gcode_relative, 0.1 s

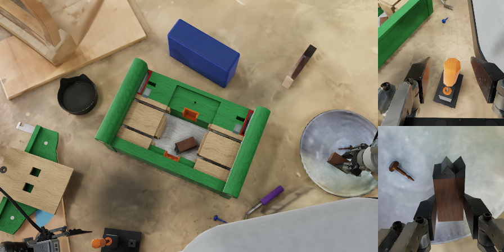R 228 -430 71, 16 14 -98, -71 71 -2, 30. L 137 288 275, 0 -76 -65, -100 0 -1, 47. Camera 109 56 1221, 26 -5 -96, -20 -98 0

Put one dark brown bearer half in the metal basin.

T1 G91 G1 X0.3 Y-1.2 Z-8.7 A-0.2 B0.0 C0.3 S17.6
T2 G91 G1 X0.0 Y0.0 Z0.0 A0.0 B0.0 C0.0 S48.2
